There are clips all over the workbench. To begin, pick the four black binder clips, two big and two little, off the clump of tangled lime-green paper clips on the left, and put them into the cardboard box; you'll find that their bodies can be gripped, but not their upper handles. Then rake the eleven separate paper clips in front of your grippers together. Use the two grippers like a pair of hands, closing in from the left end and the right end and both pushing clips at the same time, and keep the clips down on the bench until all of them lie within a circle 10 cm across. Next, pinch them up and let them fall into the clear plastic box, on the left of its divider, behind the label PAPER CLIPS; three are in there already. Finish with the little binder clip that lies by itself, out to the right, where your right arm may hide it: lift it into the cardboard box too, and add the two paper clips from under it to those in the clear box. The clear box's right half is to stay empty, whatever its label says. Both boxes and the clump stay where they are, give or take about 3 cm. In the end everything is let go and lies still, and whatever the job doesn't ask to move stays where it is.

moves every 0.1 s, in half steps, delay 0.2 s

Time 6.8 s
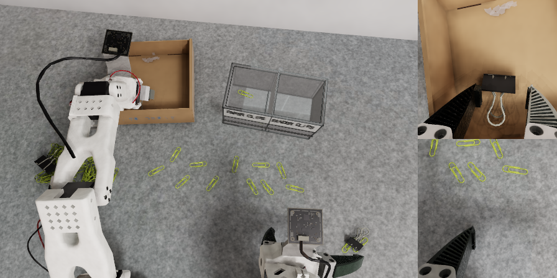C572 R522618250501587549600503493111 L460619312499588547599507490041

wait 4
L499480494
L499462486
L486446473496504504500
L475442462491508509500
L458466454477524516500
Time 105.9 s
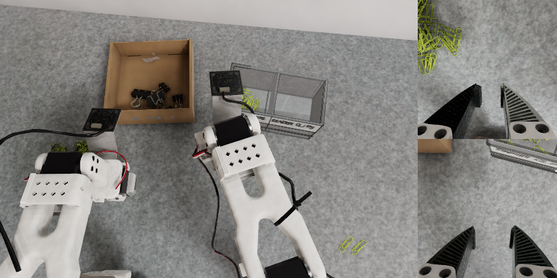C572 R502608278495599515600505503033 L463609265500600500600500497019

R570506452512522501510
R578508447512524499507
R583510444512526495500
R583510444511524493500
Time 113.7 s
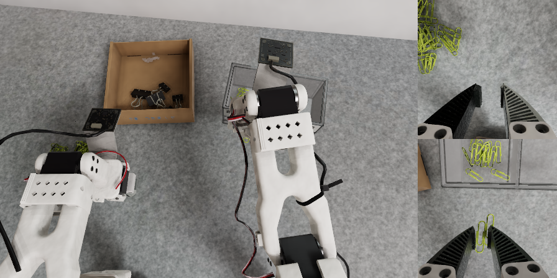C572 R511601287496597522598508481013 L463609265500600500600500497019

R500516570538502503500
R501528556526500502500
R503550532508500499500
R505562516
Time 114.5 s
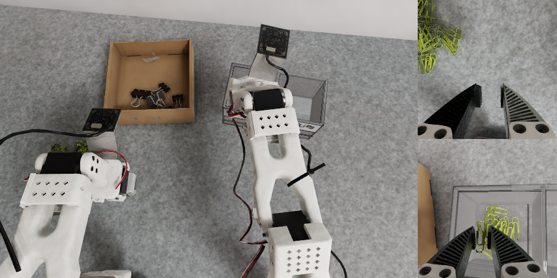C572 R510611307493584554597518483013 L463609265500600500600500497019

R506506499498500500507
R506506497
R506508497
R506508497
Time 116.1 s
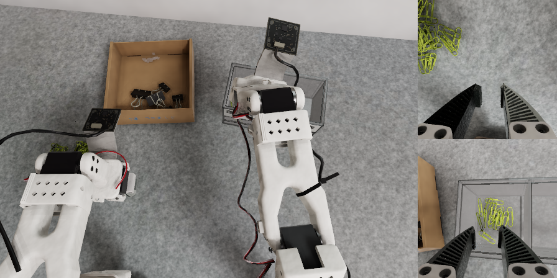C572 R511603302494585552597518483023 L463609265500600500600500497019

R512500457486502497500
R522506430476502496500
R530512403467500495500
R534518387461500495500
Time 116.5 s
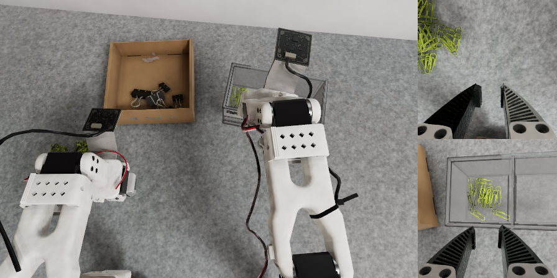C572 R514601292496590543597514481023 L463609265500600500600500497019

R536522380457500496500
R534522385460500498500
R532520391462500501500
R523514420474500502500
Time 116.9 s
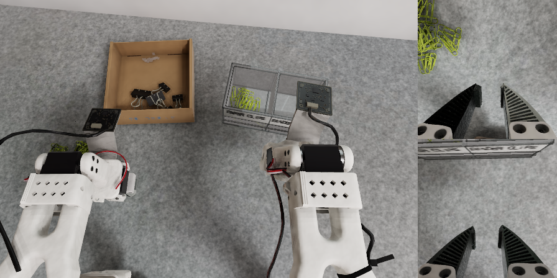C572 R521604272499598520598505479023 L463609265500600500600500497019

R513508449484500501500
R506502475492500501500
R501500492
hold
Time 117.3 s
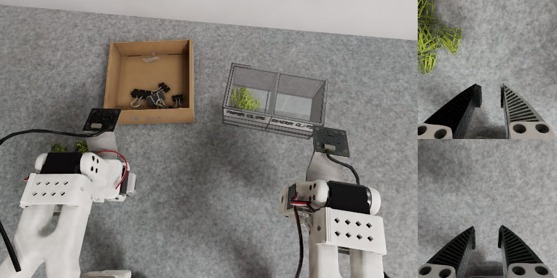C572 R526607255499600500598501478023 L463609265500600500600500497019

hold
hold
R500498496
hold
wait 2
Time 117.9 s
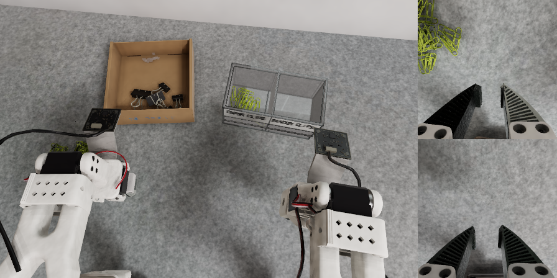C572 R526607255498600499598501478023 L463609265500600500600500497019

hold
hold
hold
hold
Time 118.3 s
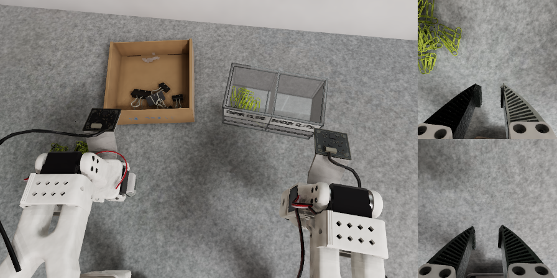C572 R526607255498600499598501478023 L463609265500600500600500497019

hold
hold
hold
hold
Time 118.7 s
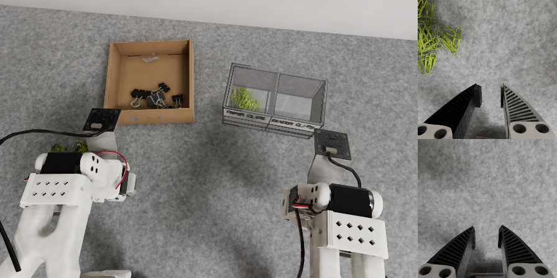C572 R526607255498600499598501478023 L463609265500600500600500497019

done
